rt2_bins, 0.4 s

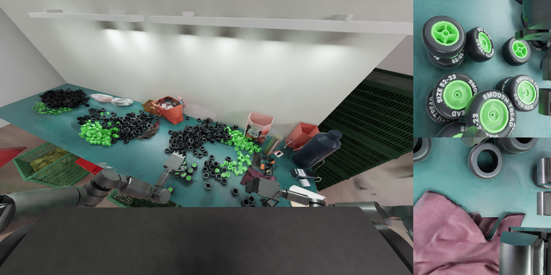R 276 -321 109, 0 0 -100, -79 -61 0, 55, tips -59 -60 141, -73 -122 140, -49 -142 138, -6 -90 64. L 484 191 97, 1 0 -100, 100 9 1, 56, tips -58 79 132, -67 141 126, -46 169 130, -11 105 32. Base. Camera 59 -1 897, 66 -1 -75, 0 -100 0

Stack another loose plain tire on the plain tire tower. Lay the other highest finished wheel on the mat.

0 127 128 111 127 127 127 138 128 128 128 128 128 128 128 128 128 128 128 128 128 128 128 128 128 128 142 128 128 128 128 128 128 128 128 128 128 128 128 128 128 128
